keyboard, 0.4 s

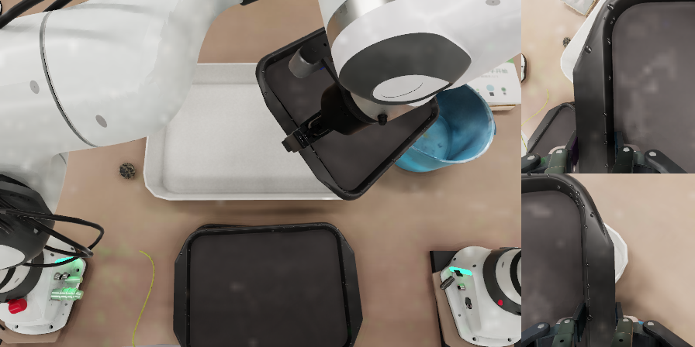R 340 649 471, -49 87 -6, 65 41 64, 35. L 62 523 217, -44 90 1, 69 33 64, 39. Camera 860, 0 96 28, 100 0 0

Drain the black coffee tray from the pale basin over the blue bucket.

R> x35 L> x39
